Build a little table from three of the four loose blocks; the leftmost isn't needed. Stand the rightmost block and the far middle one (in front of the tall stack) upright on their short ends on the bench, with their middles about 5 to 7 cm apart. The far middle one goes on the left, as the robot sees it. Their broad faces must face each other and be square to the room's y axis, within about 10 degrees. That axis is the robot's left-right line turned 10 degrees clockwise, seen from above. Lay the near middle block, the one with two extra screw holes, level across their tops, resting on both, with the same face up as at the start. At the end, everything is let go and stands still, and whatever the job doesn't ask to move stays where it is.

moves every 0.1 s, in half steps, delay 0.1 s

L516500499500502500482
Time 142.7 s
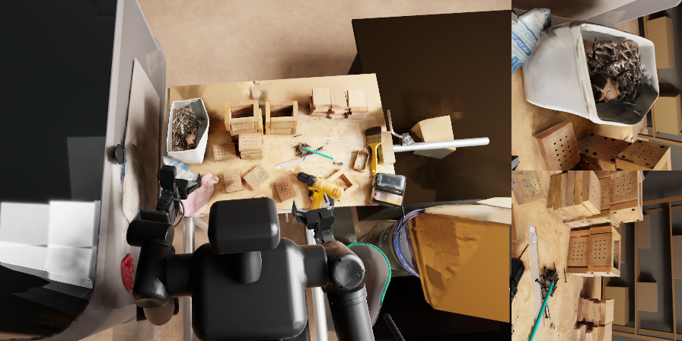C572 R541782320479529593598503521107e562736188 L429779341510556582599500488107e418775226

L532500498500502500482
L572506493500516500485
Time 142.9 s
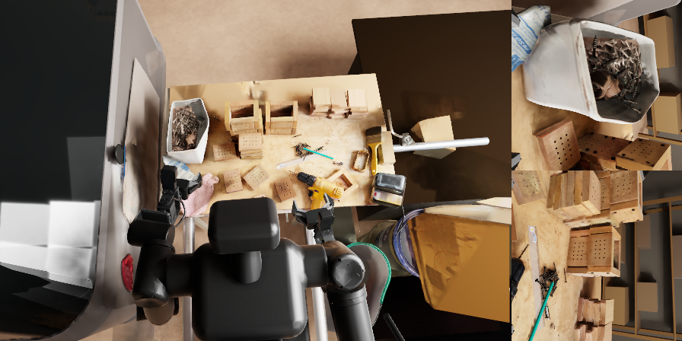C572 R541782320479529593598503521107e562736188 L431779341510556582599500488098e418775226

L604512491500528498500
L617528484500542500500e424480503
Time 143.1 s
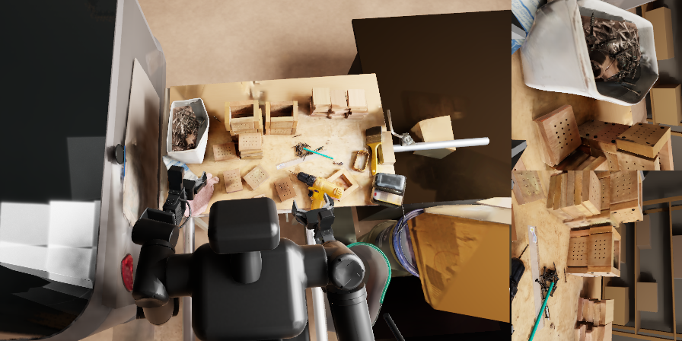C572 R541782320479529593598503521107e562736188 L439779341515556581598500481089e417775226

L621542482500550500500e403474515
L611558480498552504500
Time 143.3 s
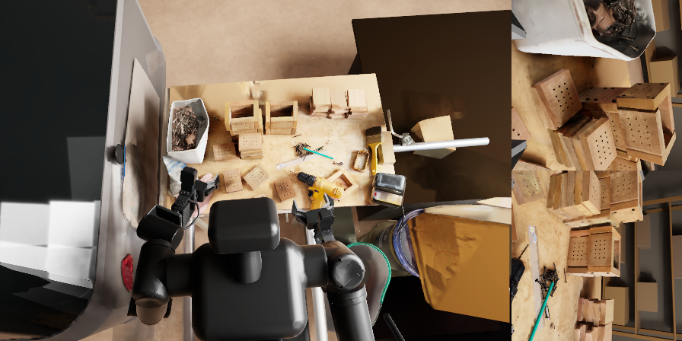C572 R541782320479529593598503521107e562736188 L452781339529555579594499466089e410773227

L615560480498552502500
L609560485500550502500
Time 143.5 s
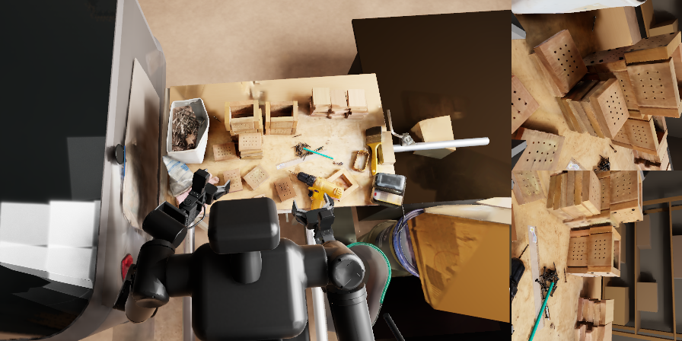C572 R541782320479529593598503521107e562736188 L463787337542555572587499450089e402771230

L605560489500548502500
L588556498500536502500
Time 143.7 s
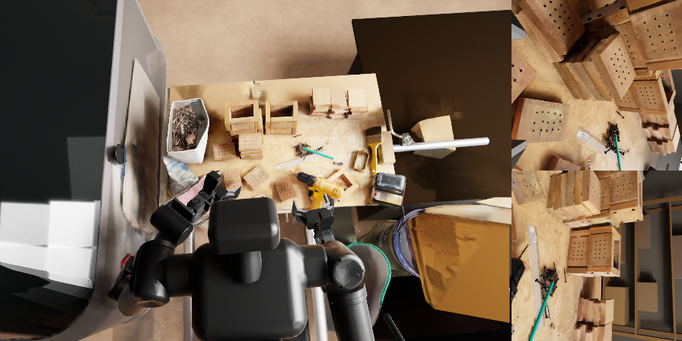C572 R541782320479529593598503521107e562736188 L474793336554555563577499436089e397770236

L573548505500526502500
L547534507500514502500
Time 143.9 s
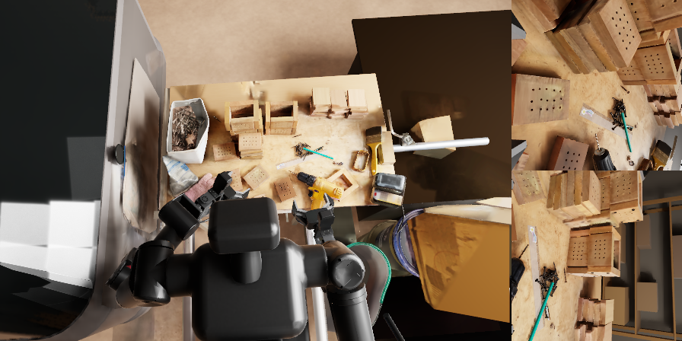C572 R541782320479529593598503521107e562736188 L483799335561556557569499427089e396770242

L527522508
L512510505
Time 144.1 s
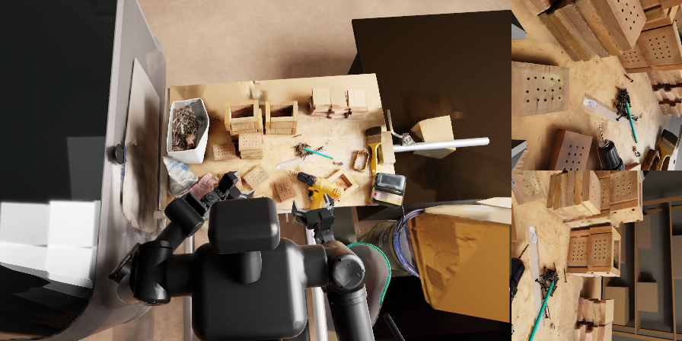C572 R541782320479529593598503521107e562736188 L486802336562556554566500425089e397771245

L504502504
L502498504
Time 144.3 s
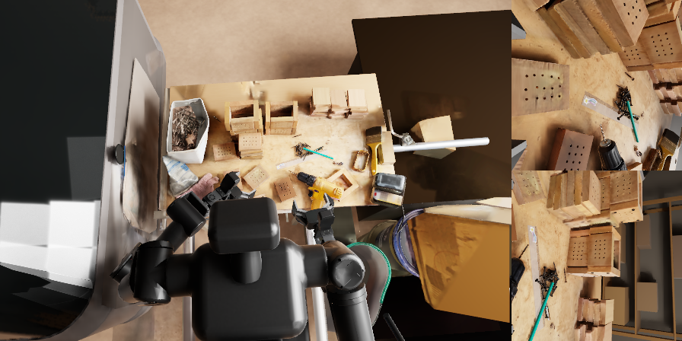C572 R541782320479529593598503521107e562736188 L487803336562556554565500424089e397771245

hold
hold
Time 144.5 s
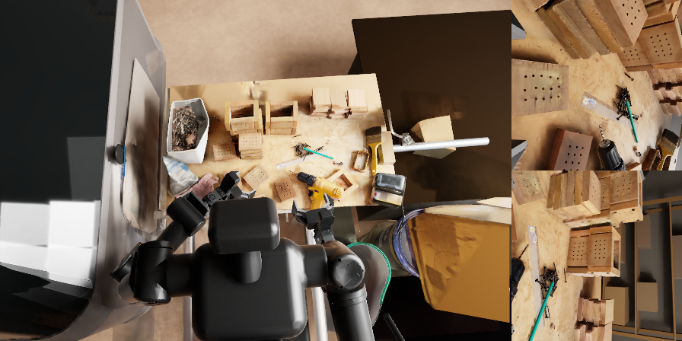C572 R541782320479529593598503521107e562736188 L487803336562556554566500424089e398771245

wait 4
L506506506
L513512513
L524526522
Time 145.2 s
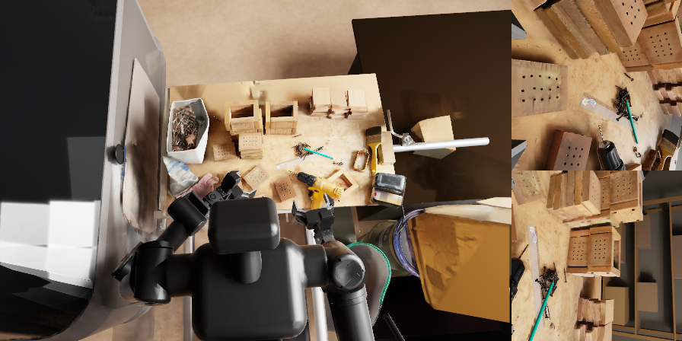C572 R541782320479529593598503521107e562736188 L488804337562556554566500425089e399772246

L532536530
L532538526
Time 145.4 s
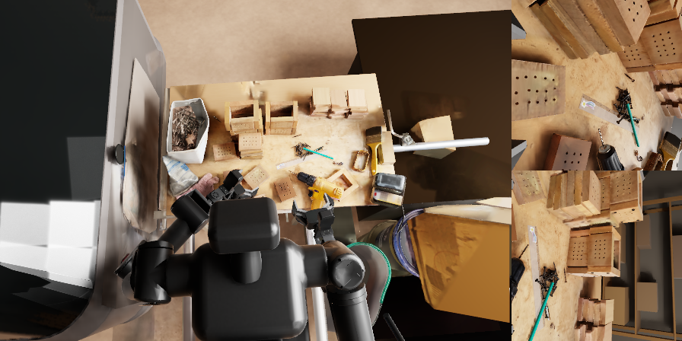C572 R541782320479529593598503521107e562736188 L491807340562556555566500425089e401773248

L527534520
L517524513
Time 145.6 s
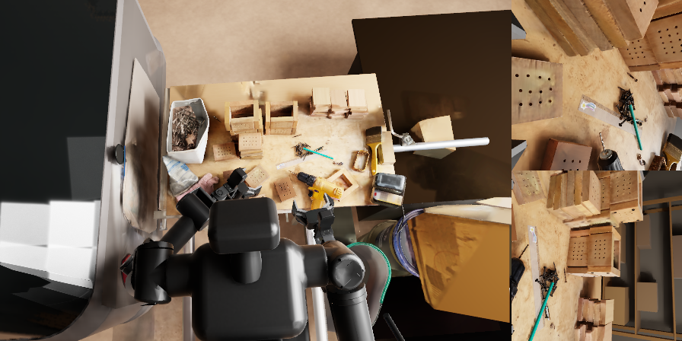C572 R541782320479529593598503521107e562736188 L494810342562556555566500425089e403774250

L511516507
L504506504
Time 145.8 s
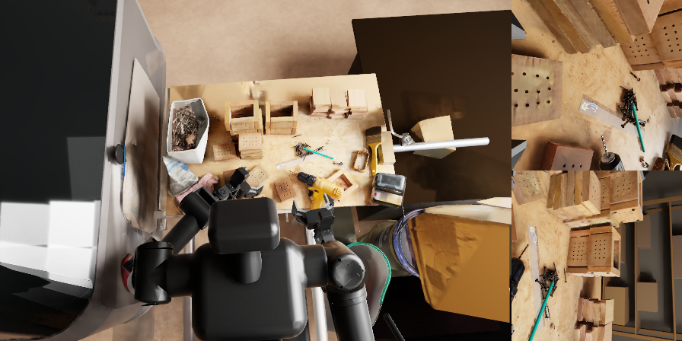C572 R541782320479529593598503521107e562736188 L495813344562556554566500425089e405775251

hold
hold
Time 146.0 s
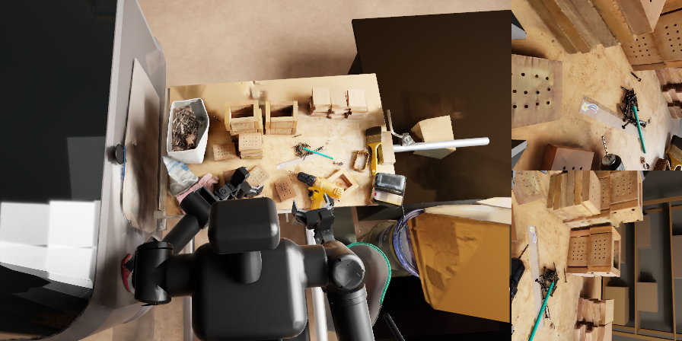C572 R541782320479529593598503521107e562736188 L495813344562556554566500425089e405775252

hold
L502498500500502500460
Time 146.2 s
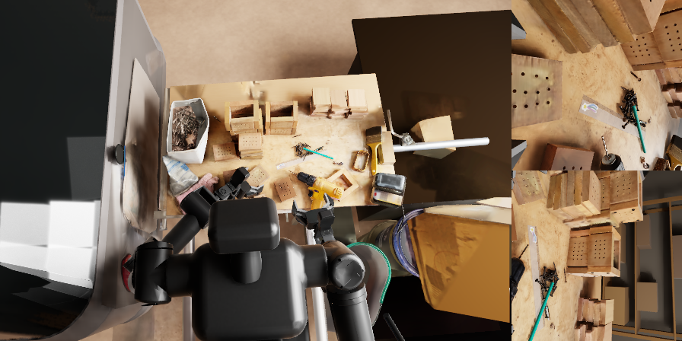C572 R541782320479529593598503521107e562736188 L495813344562556554566500425089e405775252

L502500500500502500460
L500500500500500500460
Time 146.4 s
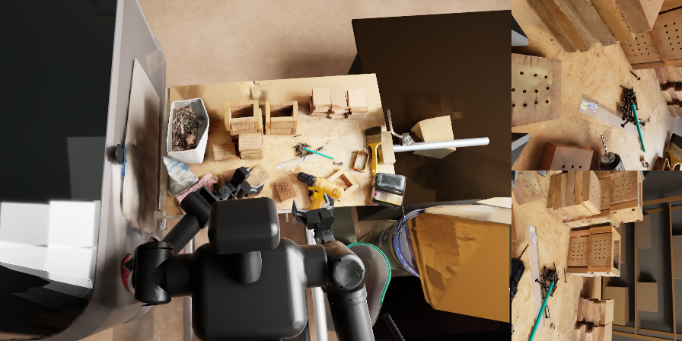C572 R541782320479529593598503521107e562736188 L496813344563556554565500424072e405775252

L498502500500500500460
L498502500500500500460
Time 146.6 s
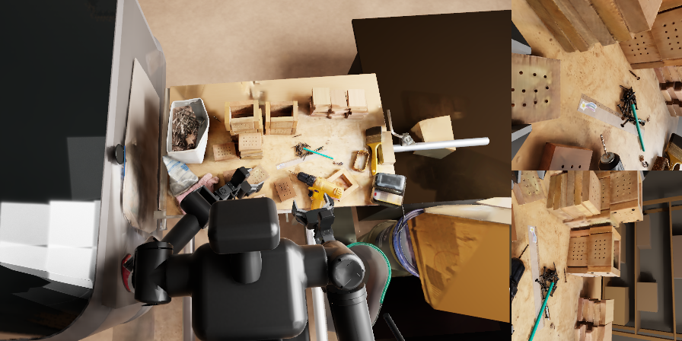C572 R541782320479529593598503521107e562736188 L496813344563556554565500424066e405775252

L498502498500500500460
L498486498
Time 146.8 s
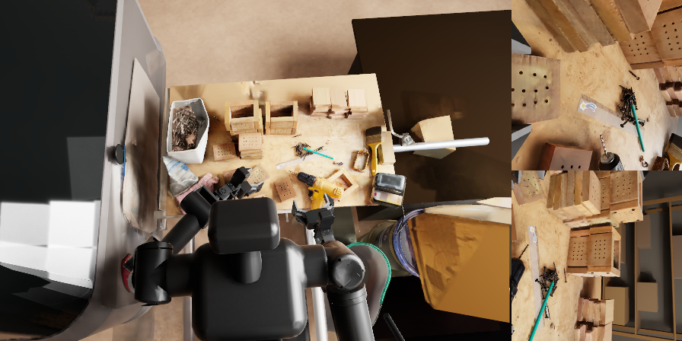C572 R541782320479529593598503521107e562736188 L496813344563556554565500424066e405775252

L500472498
L504438502513512509490
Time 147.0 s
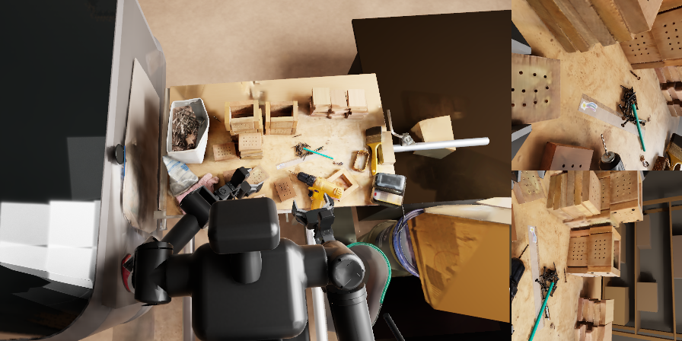C572 R541782320479529593598503521107e562736188 L495812344563557554565500424066e405775252

L508414503525522520490
L510420505544536533490
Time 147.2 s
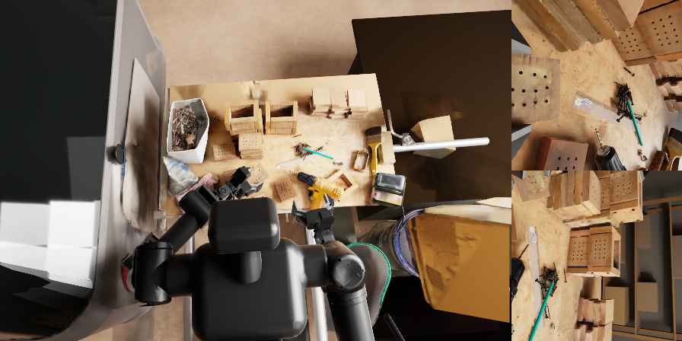C572 R541782320479529593598503521107e562736188 L496806343562557553561507421066e403774255

L514442503555548542490
L512464499557554548490
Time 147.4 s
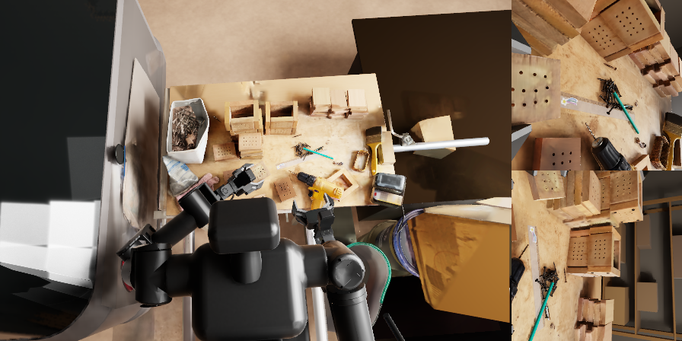C572 R541782320479529593598503521107e562736188 L496800344562556554553521418066e400771260

L512470501557554548490
L510478501553556548490
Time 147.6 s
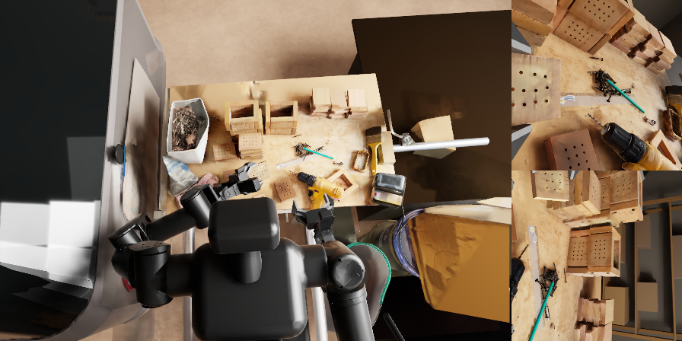C572 R541782320479529593598503521107e562736188 L498796343563556554526551418066e392764271

L510480499551558547490
L506484504551562545490
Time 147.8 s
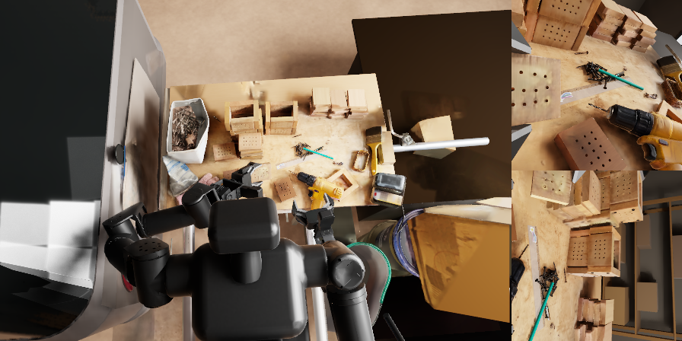C572 R541782320479529593598503521107e562736188 L499794343564557551500567426066e388757279

L504490506547564545490
L501492510545564543490
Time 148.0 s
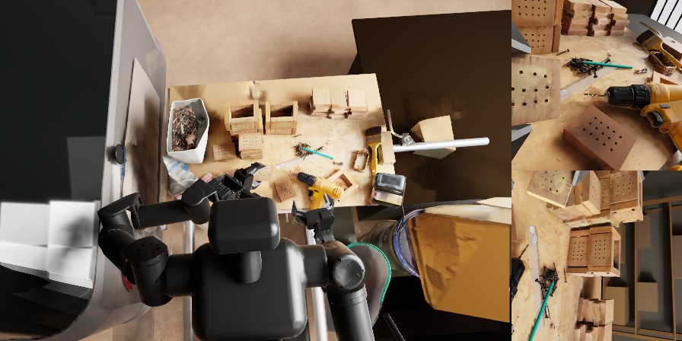C572 R541782320479529593598503521107e562736188 L501793342567559546473577442066e385750286

L503490510545566539490
L501494510544566535490
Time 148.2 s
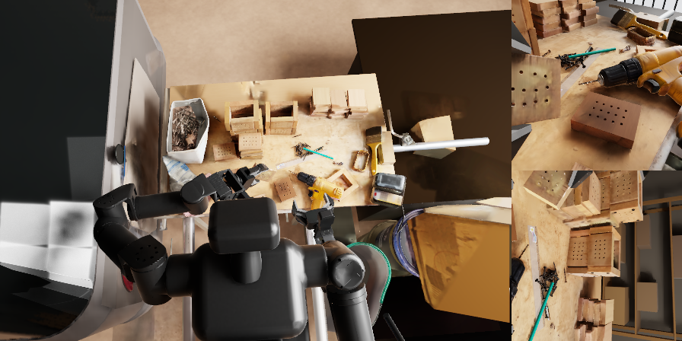C572 R541782320479529593598503521107e562736188 L502793341568562539450579463066e384744291

L501494512544566533490
L505494510544568531490
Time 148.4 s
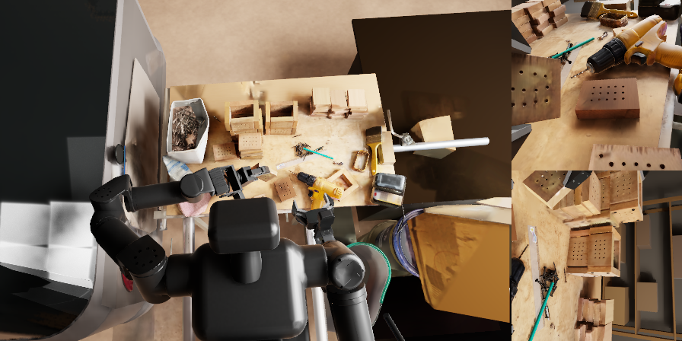C572 R541782320479529593598503521107e562736188 L502793341569564534438576483066e384739295

L509492509544570529490
L509496509544572525490
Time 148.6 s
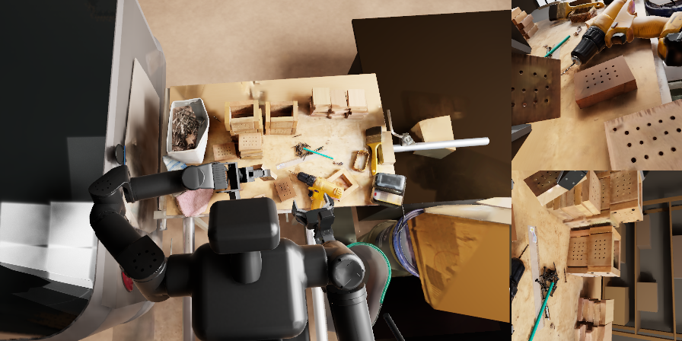C572 R541782320479529593598503521107e562736188 L502793341569568524428567518066e386732302

L509496509546574523490
L507498510546574521490
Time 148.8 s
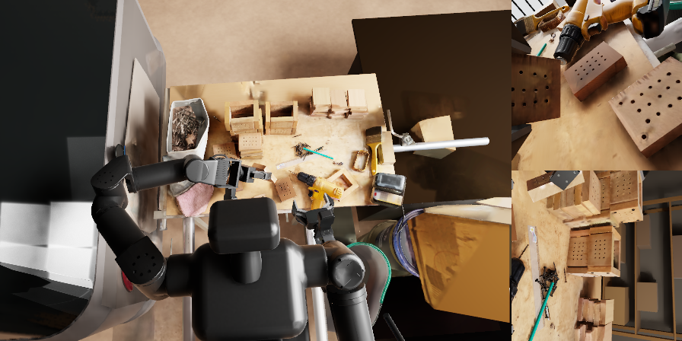C572 R541782320479529593598503521107e562736188 L503794341569570517432556547066e390727307

L508498505543574519490
L508502503541574517490
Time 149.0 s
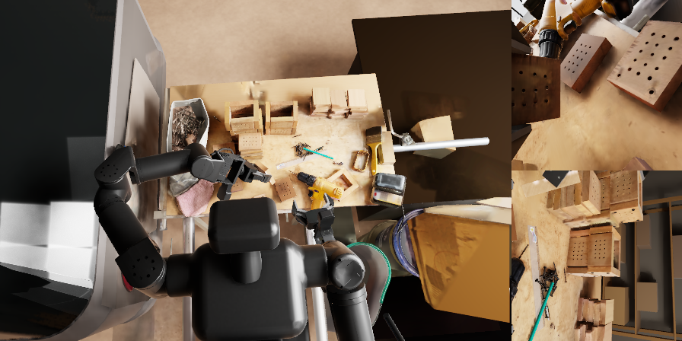C572 R541782320479529593598503521107e562736188 L504794341568573510445542572066e394722311

L510504501539574517490
L510508501539574515490
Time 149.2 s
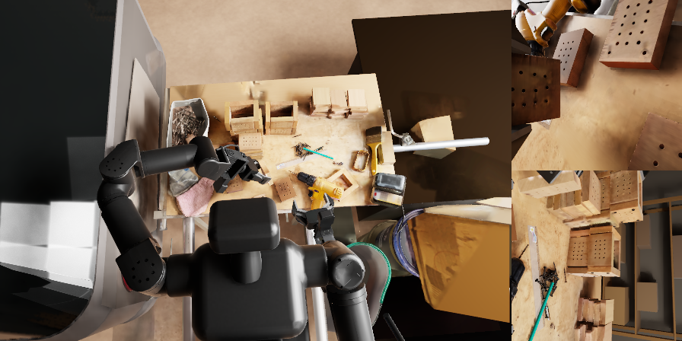C572 R541782320479529593598503521107e562736188 L504795341565576502465527589066e399717315

L510510499537576514490
L508522499529564510490
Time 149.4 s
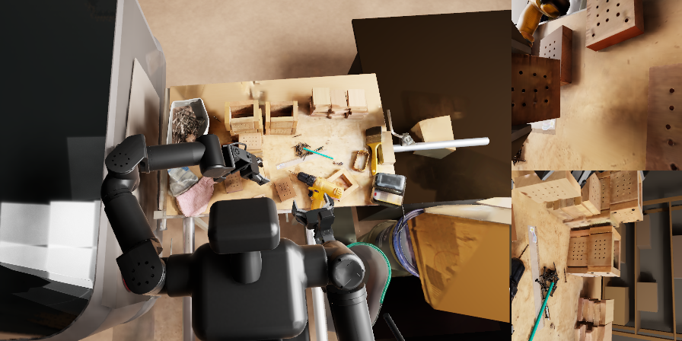C572 R541782320479529593598503521107e562736188 L505796341561579496490513599066e403714318

L508532499524554506490
L504536498512528503490
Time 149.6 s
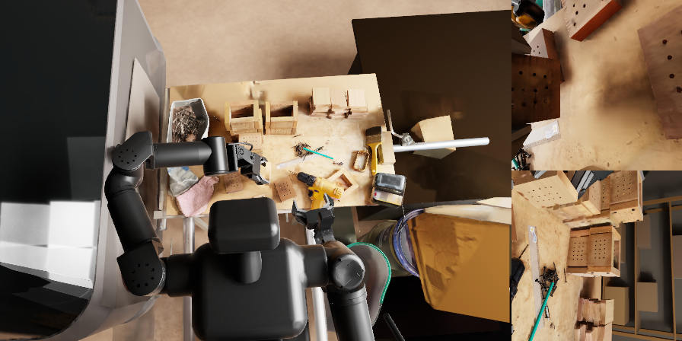C572 R541782320479529593598503521107e562736188 L506799341557582491512503599066e407712319

L502532498502508502490
L502524498
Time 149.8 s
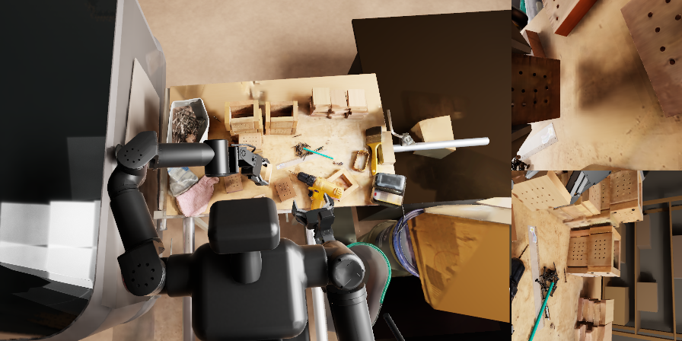C572 R541782320479529593598503521107e562736188 L506802341555583490519499598066e409712320

L502516496
L500512496
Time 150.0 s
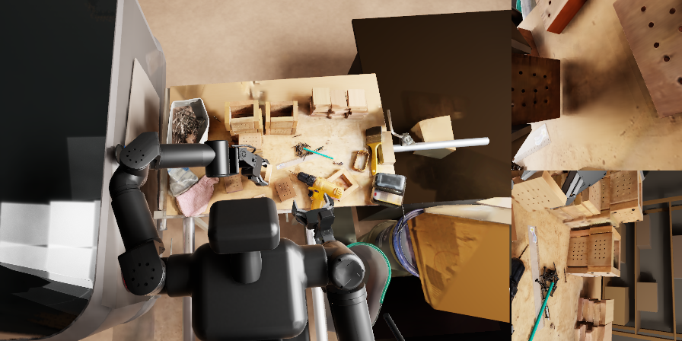C572 R541782320479529593598503521107e562736188 L506804341555583490519499598066e409713320

L500510498
L500506498
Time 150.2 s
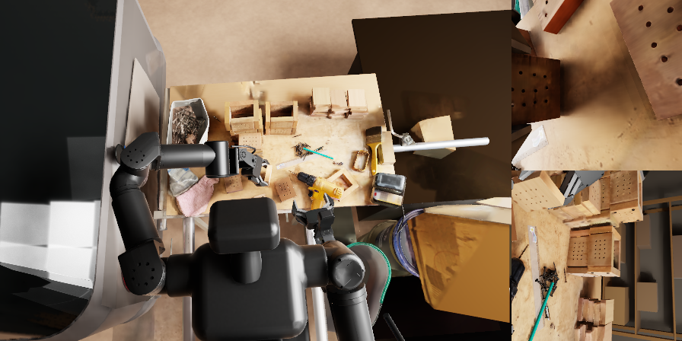C572 R541782320479529593598503521107e562736188 L506805341555583489520500598066e409714320

hold
hold
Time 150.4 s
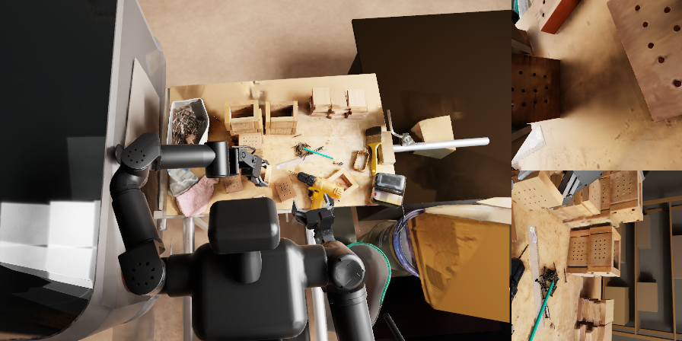C572 R541782320479529593598503521107e562736188 L506805341555583489520500598066e409714320

hold
R490502501496498498481 L502502500500500500524
R480506501492498497481 L502502500500500500524
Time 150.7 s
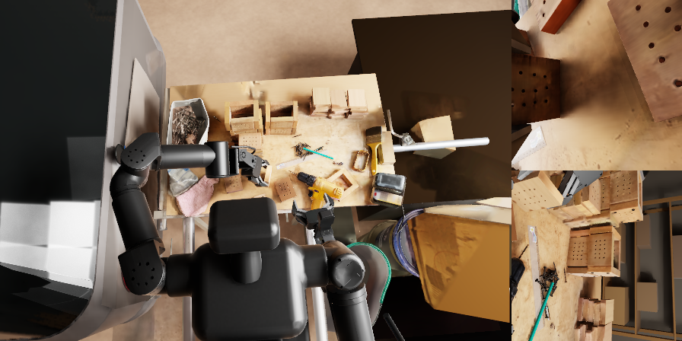C572 R540782320479529593598503521105e562736188 L506805341555583489520500598066e409714320

R466520500480492493486e560508522 L500500500500500500521
R460536499467488488500e581522537 L500500500500500500507
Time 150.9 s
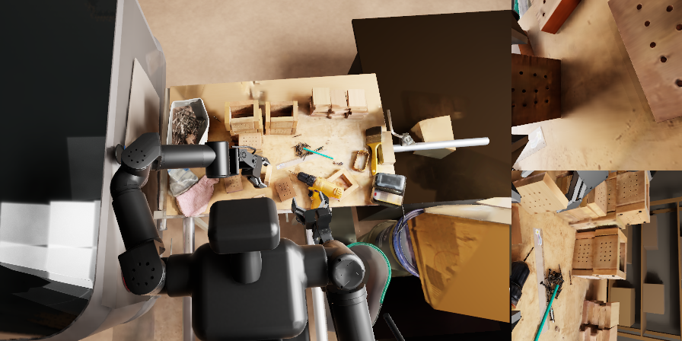C572 R539784320479535591598502522090e564736189 L506806341555583489520500598085e410714320

R454544499465484486500 L496484500
R456546503467486488500 L492468503
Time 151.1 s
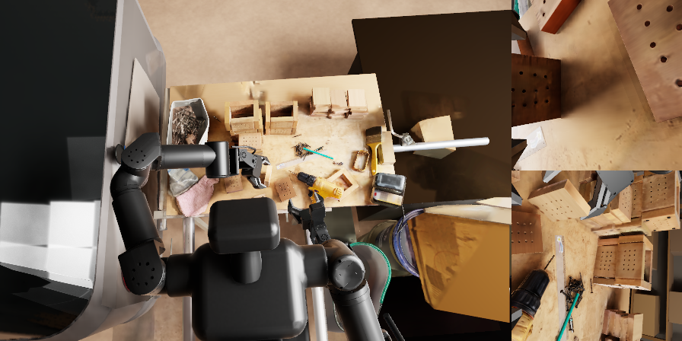C572 R535790319477548584597500526088e571739193 L506805341555583489520500598088e409714320

R463546511475488492500 L472434500
R467538520483492493500e518570565 L455408493
